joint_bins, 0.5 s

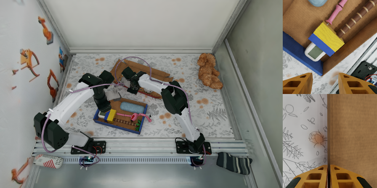R joints 47 133 108 -44 8 -25, 389 54 35, 34 15 -93, 89 -38 26, 2. L joints -32 79 73 -84 1 31, 188 199 167, -1 -3 -100, -87 -49 2, 31. Camera -179 -1 946, 50 0 -87, 0 -100 0

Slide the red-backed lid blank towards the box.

129 128 130 121 118 148 0 128 128 128 128 128 128 82
